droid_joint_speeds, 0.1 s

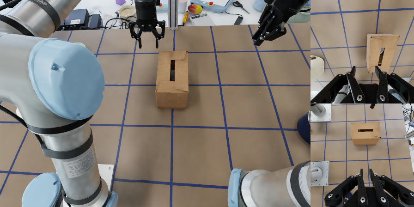R joints 77 -92 92 -88 -75 -102, 504 -290 338, 0 25 -97, 100 -3 0, 26. L joints -102 -118 -64 -105 87 -10, 563 99 264, -31 1 -95, -3 -100 0, 67. Camera 1 -2 775, 49 10 -87, 6 -100 -8

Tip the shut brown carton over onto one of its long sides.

[0.01, 0.00, 0.00, 0.00, 0.00, 0.01, 0.71, -0.08, -0.07, 0.07, 0.01, -0.02, -0.07, 0.24]
